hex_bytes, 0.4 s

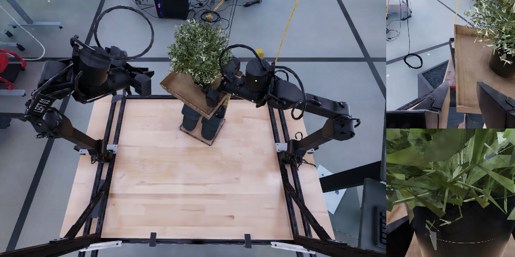R 31 482 410, -83 18 53, 53 -7 85, 79. L -141 436 388, 63 43 64, 76 -20 -62, 22. Camera 931, -1 91 41, 100 1 0

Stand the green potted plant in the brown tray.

7DF8006E280E78280A002800800800800800800B98
